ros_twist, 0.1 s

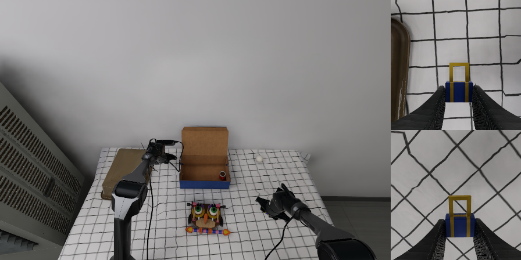R 238 -284 63, 13 -4 -99, -61 -79 -4, 25. L 506 231 75, 33 1 -94, 3 -100 0, 25. Camera -67 48 936, 69 1 -73, 1 -100 0

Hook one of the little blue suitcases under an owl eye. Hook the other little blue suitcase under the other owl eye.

right_twist: {linear: {x: 0.000, y: 0.137, z: 0.048}, angular: {x: 0.03, y: -0.07, z: 0.36}}
right_gripper: {position: 0.022}
left_twist: {linear: {x: -0.121, y: -0.003, z: 0.066}, angular: {x: -0.01, y: 0.00, z: -0.26}}
left_gripper: {position: 0.020}
